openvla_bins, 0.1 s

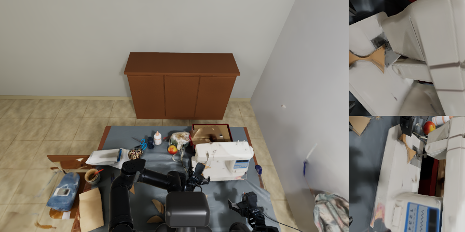R 359 468 1058, -22 -22 95, 97 -19 18, 107. L 174 369 1189, 43 -13 89, 84 42 -35, 107. Camera 1269, 1 -65 -76

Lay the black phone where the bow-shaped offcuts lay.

128 128 128 128 128 128 255 127 129 127 128 128 128 255
